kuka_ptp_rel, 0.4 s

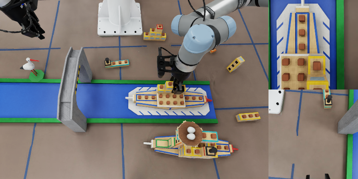R joints 38 -103 135 -69 123 -27, 283 -344 196, -2 26 -96, 100 8 0, 29. L joints -44 -123 -96 -90 -120 37, 521 222 111, 2 1 -100, -100 8 -2, 58. Camera 845 -9 791, -42 7 -91, 8 100 5

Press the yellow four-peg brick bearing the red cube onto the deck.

R: GRIP(29.9)
L: PTP_REL {A1 0.97, A2 2.32, A3 -8.79, A4 6.04, A5 0.61, A6 -0.85}
L: GRIP(58.0)
